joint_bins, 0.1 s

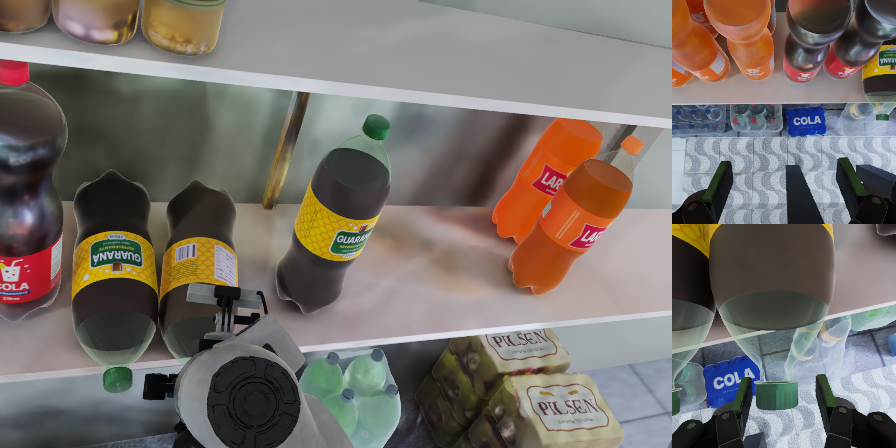R joints -59 -55 123 -135 52 168 41, 394 25 39, 54 -11 -83, -19 -98 1, 54. L joints 6 -63 7 -161 1 126 10, 345 409 400, 46 0 -89, 2 -100 1, 85. Camera 3 204 718, 63 -44 -64, -31 -90 31

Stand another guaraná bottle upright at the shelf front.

128 129 128 128 128 128 128 40 128 128 128 128 128 128 128 253
